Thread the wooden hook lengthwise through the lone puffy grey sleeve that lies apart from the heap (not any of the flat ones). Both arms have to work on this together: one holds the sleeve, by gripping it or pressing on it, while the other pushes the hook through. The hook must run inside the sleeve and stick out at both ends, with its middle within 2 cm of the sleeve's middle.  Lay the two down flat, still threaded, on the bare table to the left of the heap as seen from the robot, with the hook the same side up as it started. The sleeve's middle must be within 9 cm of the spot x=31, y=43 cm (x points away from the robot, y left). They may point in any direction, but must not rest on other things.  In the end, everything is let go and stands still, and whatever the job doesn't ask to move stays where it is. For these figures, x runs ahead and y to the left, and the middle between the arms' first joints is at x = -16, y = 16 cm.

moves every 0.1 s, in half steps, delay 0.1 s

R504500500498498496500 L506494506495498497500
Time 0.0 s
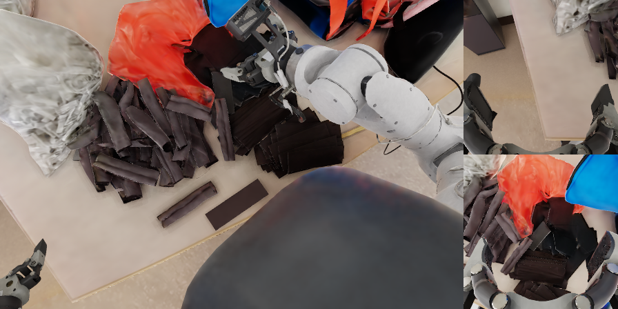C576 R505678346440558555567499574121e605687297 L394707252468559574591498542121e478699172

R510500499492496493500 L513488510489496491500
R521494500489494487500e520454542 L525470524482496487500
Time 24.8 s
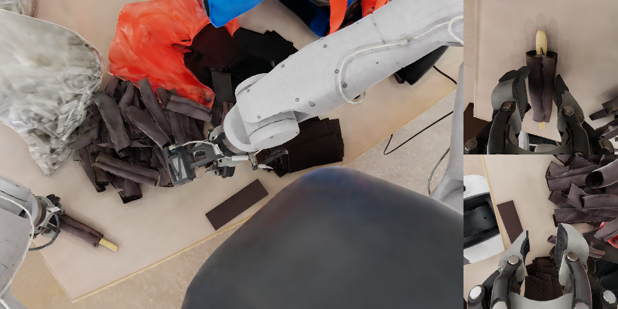C576 R488708296459590486467499594032e576605323 L399745271499600500545500589028e430627222

L498508499
L498506499
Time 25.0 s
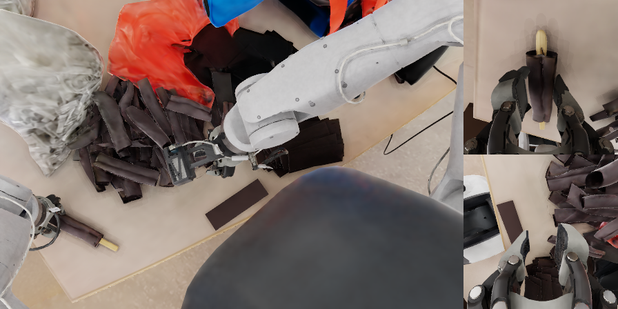C576 R488708296459590486467499594032e576605323 L399746271499600500545500589028e430627222

hold
hold
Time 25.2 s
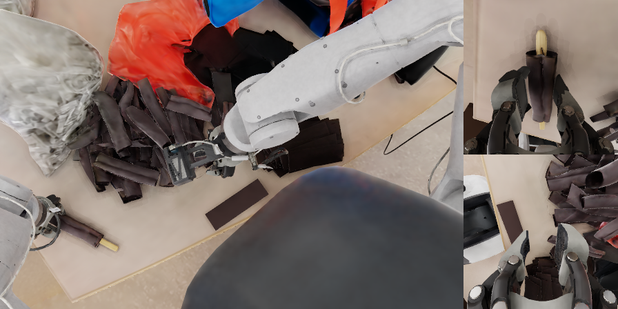C576 R488708296459590486467499594032e576605323 L399746271499600500545500589028e430628222

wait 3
L500500500500500500529
L500500500500500500529
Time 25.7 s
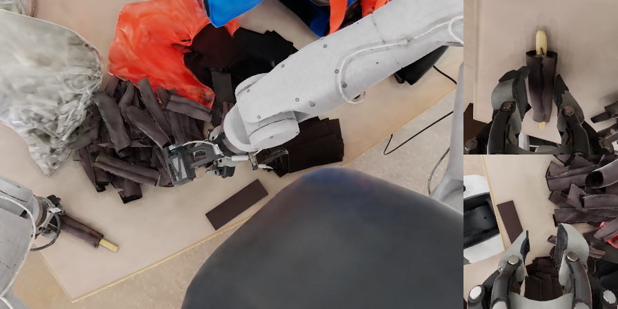C576 R488708296459590486467499594032e576605323 L399746271499600500545500589030e430628222

L500500500500500500524
L500500500500500500507
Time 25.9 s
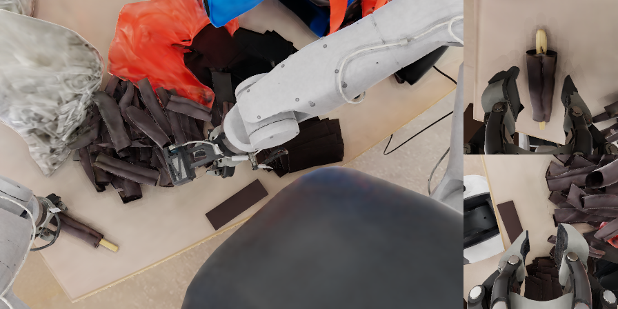C576 R488708296459590486467499594032e576605323 L399746271499600500545500589054e430628222

hold
hold
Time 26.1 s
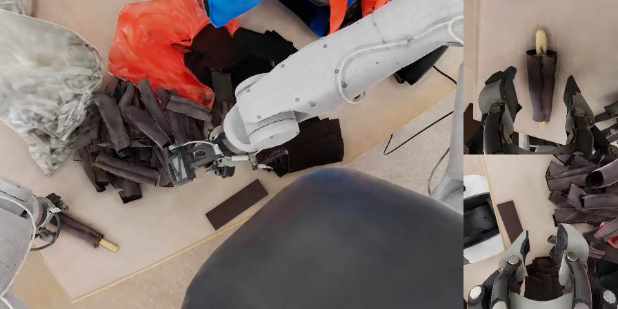C576 R488708296459590486467499594032e576605323 L399746271499600500545500589055e430628222

hold
L500486500
L500472500
L490442506
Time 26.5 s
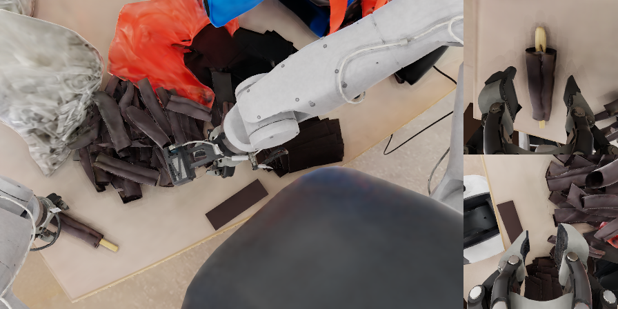C576 R488708296459590486467499594032e576605323 L400744271499600500545500589055e430626222

L482420508
L472410512
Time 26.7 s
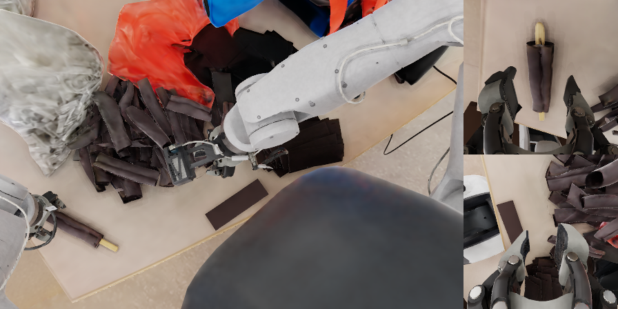C576 R488708296459590486467499594032e576605323 L398737272500600500545500589055e430621221

L469410514e494460483
L471428511e493476484
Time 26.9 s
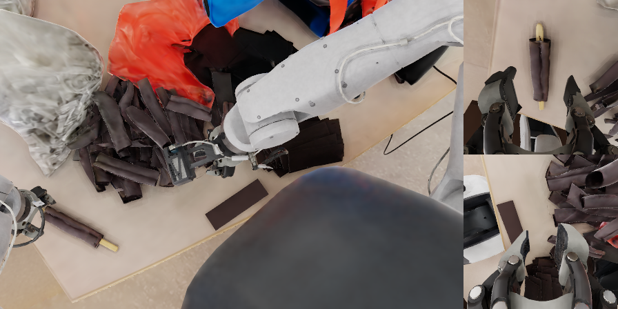C576 R488708296459590486467499594032e576605323 L396729272499600499546501589055e429617220

L475442515
L487470506
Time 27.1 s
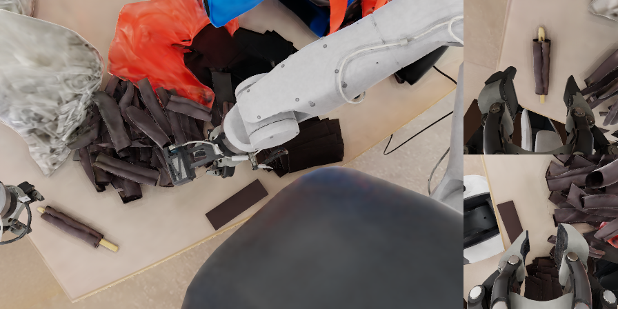C576 R488708296459590486467499594032e576605323 L393723274499600500545500589055e429615219

L494488503
hold
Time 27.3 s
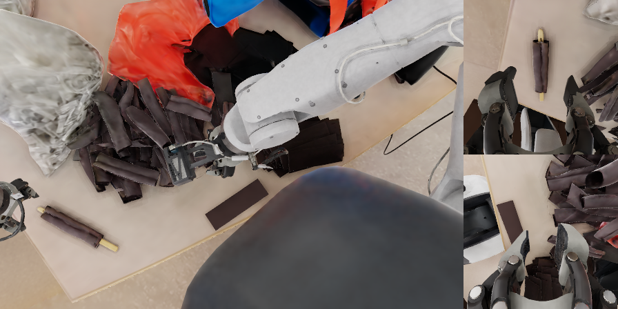C576 R488708296459590486467499594032e576605323 L392721274499600501545500589055e429615219

hold
hold
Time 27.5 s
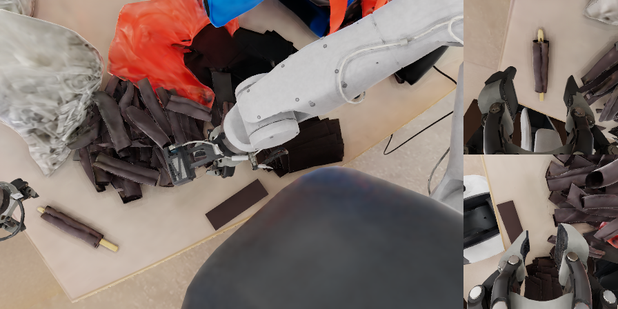C576 R488708296459590486467499594032e576605323 L392721274499600501545500589055e429615219

hold
hold
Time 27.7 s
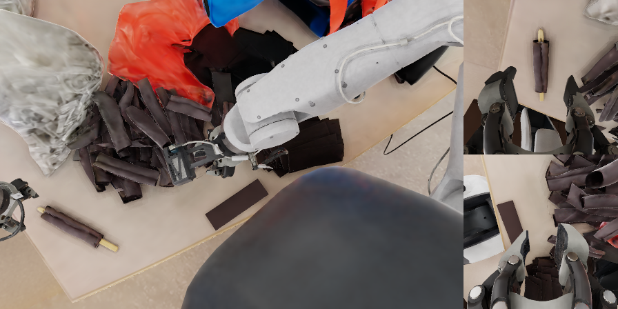C576 R488708296459590486467499594032e576605323 L392721274499600500545500589055e429615219

hold
hold
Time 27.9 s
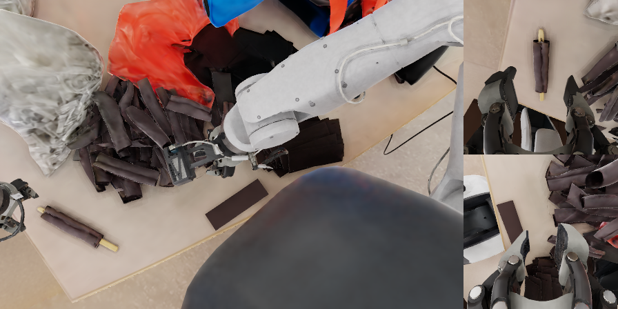C576 R488708296459590486467499594032e576605323 L392721274499600500545500589055e429614219

hold
hold
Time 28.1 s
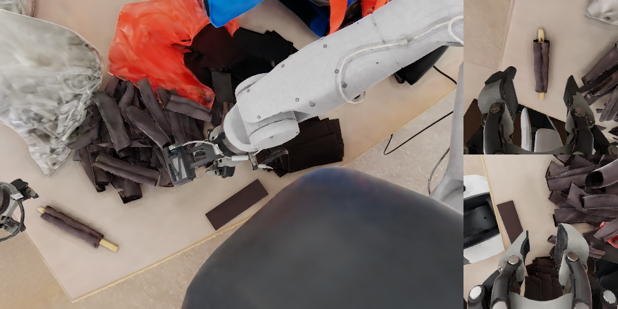C576 R488708296459590486467499594032e576605323 L392721274499600500545500589055e429614219

hold
hold
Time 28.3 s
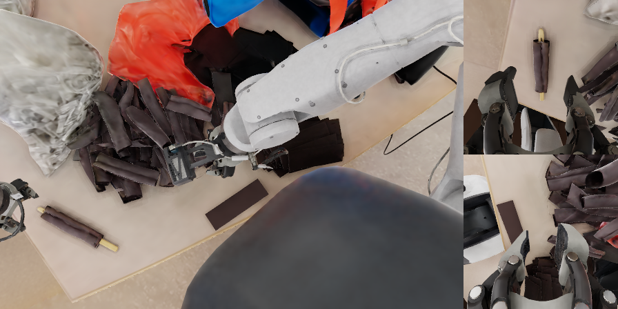C576 R488708296459590486467499594032e576605323 L392721274499600500545500589055e429614218

hold
hold
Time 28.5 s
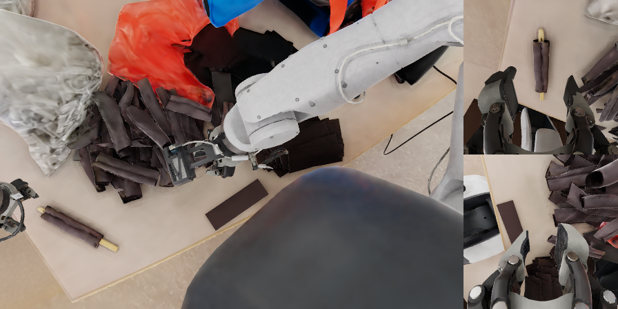C576 R488708296459590486467499594032e576605323 L392721274499600500545500589055e429614218

done
